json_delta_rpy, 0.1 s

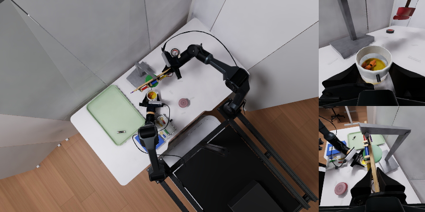R 420 -104 233, 20 71 -68, 96 -27 0, 12. L 400 21 19, 70 -65 -30, -69 -73 0, 71. Camera 179 144 1284, 10 -9 -99, -65 -76 0

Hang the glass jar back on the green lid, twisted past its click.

{"right": {"position": {"x": -0.4, "y": 0.0, "z": -0.2}, "grip": 0.00}, "left": {"grip": 0.30}}
